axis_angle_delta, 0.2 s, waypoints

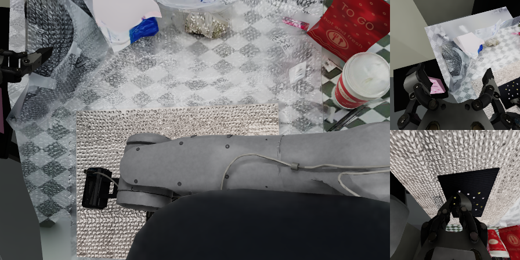R 249 109 43, -2 0 -100, 100 0 -2, 5. L 458 355 235, 80 -20 -57, -26 -97 -2, 121. Camera 169 37 1024, 20 2 -98, 10 -100 0

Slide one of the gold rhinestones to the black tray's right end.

right position: 0.2 0.1 0.5; rotation: 0.21 -0.19 -0.96 0.4; gripper: 0.4
